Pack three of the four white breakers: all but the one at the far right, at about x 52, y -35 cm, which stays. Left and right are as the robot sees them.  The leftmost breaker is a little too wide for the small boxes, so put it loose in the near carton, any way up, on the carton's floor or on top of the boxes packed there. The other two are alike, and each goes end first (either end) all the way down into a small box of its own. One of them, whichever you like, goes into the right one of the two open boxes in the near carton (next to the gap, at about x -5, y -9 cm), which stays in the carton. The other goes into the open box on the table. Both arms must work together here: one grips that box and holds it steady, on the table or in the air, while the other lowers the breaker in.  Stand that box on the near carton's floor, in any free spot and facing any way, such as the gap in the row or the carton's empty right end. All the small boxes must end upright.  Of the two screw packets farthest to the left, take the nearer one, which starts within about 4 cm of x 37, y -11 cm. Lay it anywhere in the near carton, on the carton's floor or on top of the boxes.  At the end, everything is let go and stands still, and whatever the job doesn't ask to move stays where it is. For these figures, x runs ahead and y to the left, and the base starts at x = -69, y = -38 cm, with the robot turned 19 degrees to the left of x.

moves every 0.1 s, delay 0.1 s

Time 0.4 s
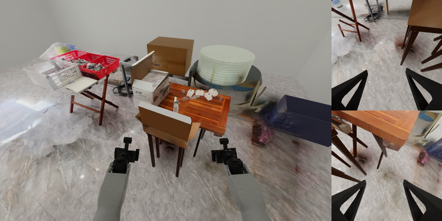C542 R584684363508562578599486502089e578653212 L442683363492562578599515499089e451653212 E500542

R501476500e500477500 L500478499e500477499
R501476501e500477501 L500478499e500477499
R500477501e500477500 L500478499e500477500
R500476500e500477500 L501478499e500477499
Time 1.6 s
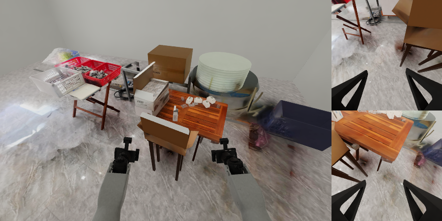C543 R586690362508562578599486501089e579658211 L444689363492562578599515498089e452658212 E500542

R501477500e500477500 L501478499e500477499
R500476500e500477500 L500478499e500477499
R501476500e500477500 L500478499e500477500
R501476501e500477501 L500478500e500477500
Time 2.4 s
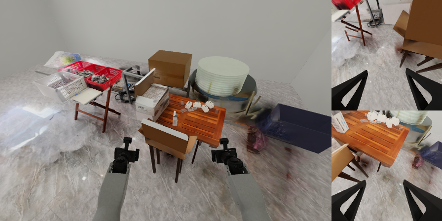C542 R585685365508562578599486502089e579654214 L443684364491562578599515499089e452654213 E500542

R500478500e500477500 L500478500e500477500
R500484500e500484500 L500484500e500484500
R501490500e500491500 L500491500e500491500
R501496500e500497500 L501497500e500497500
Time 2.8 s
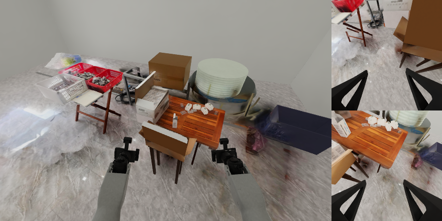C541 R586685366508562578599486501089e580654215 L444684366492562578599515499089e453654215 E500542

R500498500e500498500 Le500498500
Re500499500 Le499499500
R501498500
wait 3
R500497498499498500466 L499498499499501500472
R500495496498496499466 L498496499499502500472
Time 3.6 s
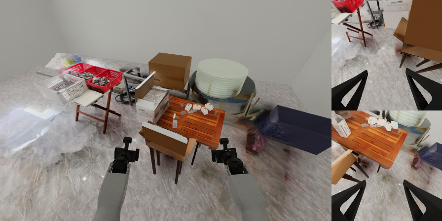C541 R586685366507562578599486502083e581653215 L444683366492562578599515499084e453653215 E500542

R501490491496492498479 L496493497498504501483
R503485488494488497500 L494490496496505502500
R504481481491483496500 L492486494495508502500
R506478477489480495500 L490484493494510502500
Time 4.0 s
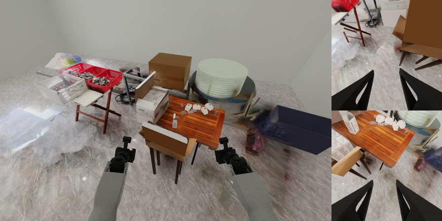C541 R584681362496568573597485519055e593651215 L444682364497566575598515491059e445652215 E500542

R506472470486474494500e592468505 L486481491493512503500
R506466464483468493500e619447513 L482478490492513504500
R504461457479462493500e660403533 L482475489491514505500
R504455449475455491500e675372551 L480472489490515505500e426470510
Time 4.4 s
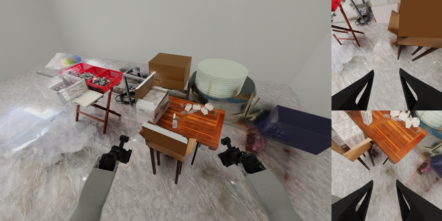C541 R584676355485576563590485540055e613644216 L440677360507575566595516472059e428647216 E500542

R507453444473452490500e672360559 L481471490490516505500e396448517
R511450437470448489500e665350564 L481471487489518505500e370417529
R516453432468448488500e653348563 L477470483486520506500e368403533
R523454428467449487500e640348560 L470465479484523507500e370391536
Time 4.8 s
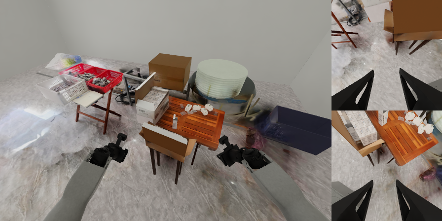C541 R579671354474579555580486559055e631634223 L439673359514578561590515459059e408638220 E500542

R528457428468454487500e625353553 L464459474481526508500e373377539
R535459431470459487500e610361545 L459453471479529509500e378366540
R540465437473466487500e594373536 L455451467476531510500e386359541
R542471443476473488500e579388528 L450449463474533510500e395356540
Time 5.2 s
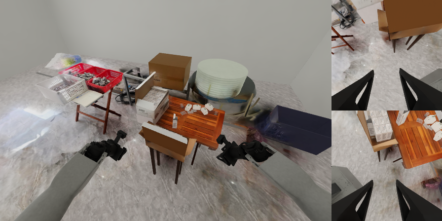C541 R575664347466586538563490577055e647619231 L439667357520583553583515446059e392624226 E500542

R542476451480480490500e565404520 L445448461474533511500e406359536
R539480461484485492500e551420513 L440446459473532511500e417364532
R534484472488490493500e538437508 L438447461475530511500e429375526
R527487483493494495500e526456505 L437449462476527511500e441388521
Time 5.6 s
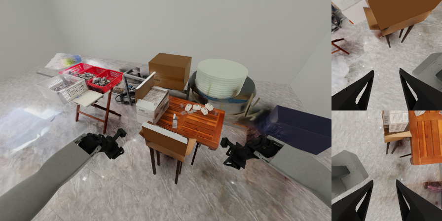C541 R580661338466592521550498586055e658604236 L438661353525588539571511430059e380610233 E500542

R518489495498498497500e514474502 L439453466479523510500e453404515
R508493503 L444459470482519509500e463420509
R498498502 L451466477486513508500e473437505
R496501499 L461473484490509506500e481454502
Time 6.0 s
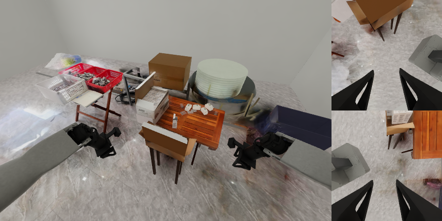C541 R587658335470594517548500588055e664593237 L431654347526594521556503417059e370592238 E500542

R497501500 L472480491494505504500e488471500
R498501500 L484487499499501502500
R498501500 L494496503
R498501500 L501503499
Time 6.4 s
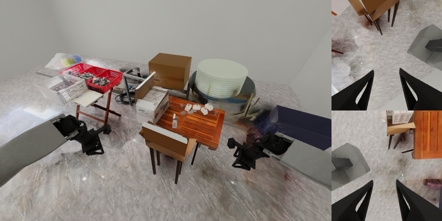C541 R587658335470594516548500588055e664594237 L420646345522596515551501414059e365581238 E500542

R498501500 L503504498
R498501500 L502503499
L502502499
L502502499
L502502499
L502502499
L502502499
L501502499
L501502499
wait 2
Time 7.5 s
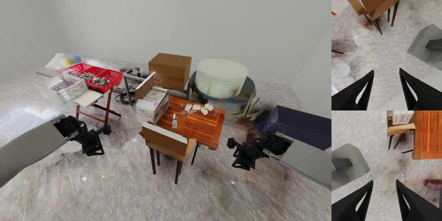C541 R586658335469594516547500588055e665594238 L421647344523596514551500414059e366581239 E500542

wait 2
B504497499
B508494498
B512491497
B515489496
B516488496
B516488496
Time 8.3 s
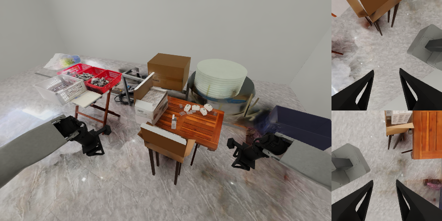C542 R585658333469594517548500588055e662594235 L420648344523596514550500413059e363581238 E500542

B516488495
B516488496
B517488496
B517488496
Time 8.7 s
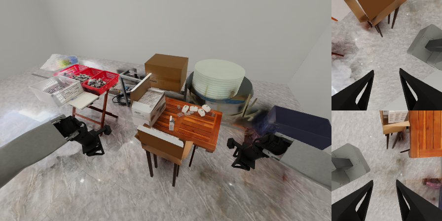C542 R587664329469594517548500588055e664600231 L422653340523596514550500413059e365587235 E500542

B517488496
B517487496
B516487496
B516487495
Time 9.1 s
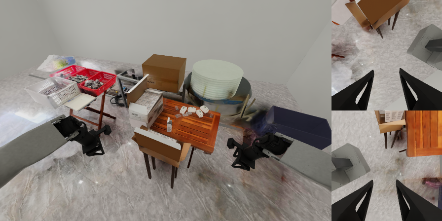C541 R585658331469594517548500588055e662594233 L420647342523596514550500413059e363581237 E500542

B516488495
B516488496
B516488496
B516488496
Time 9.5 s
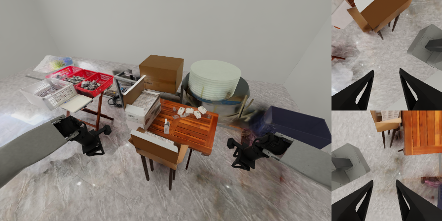C542 R584661335469594517548500588055e661597237 L418650345523596514551500414059e362584239 E500542

B517488496
B517488495
B517488495
B517488496
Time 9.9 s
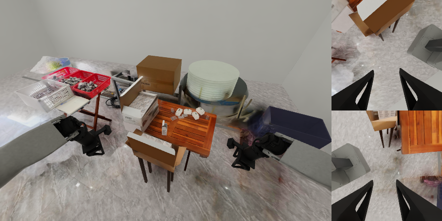C542 R585661332469594517549500587055e661596233 L420650343523596514550500413059e362584238 E500542

B516488496
B516488496
B516487496
B516487496
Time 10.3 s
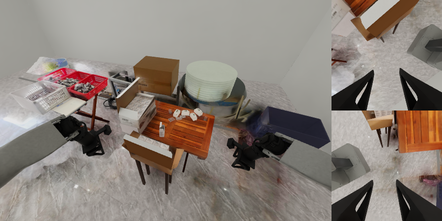C542 R587660331469594517549500587055e663596232 L422649344523596513549500413059e364583239 E500542

B517487495
B517488495
B517488496
B517488496
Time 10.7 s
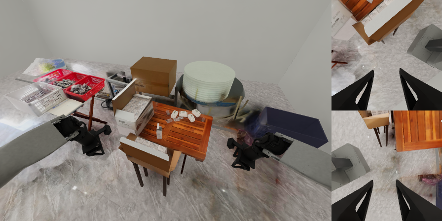C542 R586660332469594516547500588055e663596234 L420649341523596514551500414059e364583235 E500542

B516488496
B516488496
B516488495
B516488495
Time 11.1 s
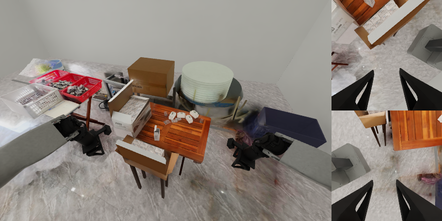C542 R584660328469594517549500587055e660596230 L419649340523596514550500413059e361583235 E500542

B517488496
B517488496
B517488496
B516488496
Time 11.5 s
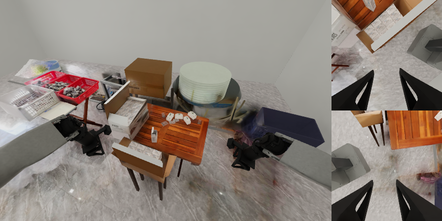C542 R585660331469594516548500588055e663595233 L420649341523596514551500414059e364583235 E500542

B516488496
B516487496
B516487495
B517487496
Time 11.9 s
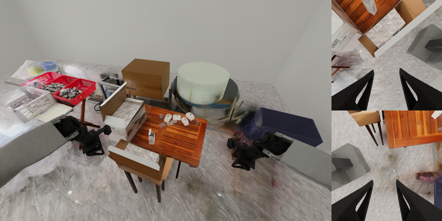C542 R584660331469594516547500588055e662596234 L419649340523596514551500414059e364583234 E500542

B517488496
B517488495
B517488496
B516488496
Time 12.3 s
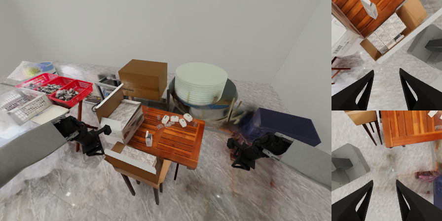C542 R587659329469594517548500588055e664595231 L422648341523596514550500413059e365582235 E500542

B516488496
B516488496
B516488496
B516488495
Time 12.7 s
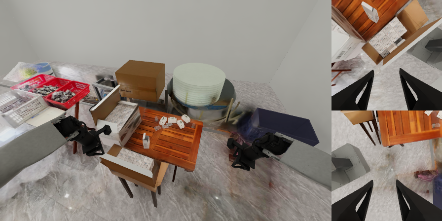C542 R586659325469594517548500588055e663594227 L420648336523596514550500414059e364582231 E500542

B517488495
B517488496
B517488496
B517488496
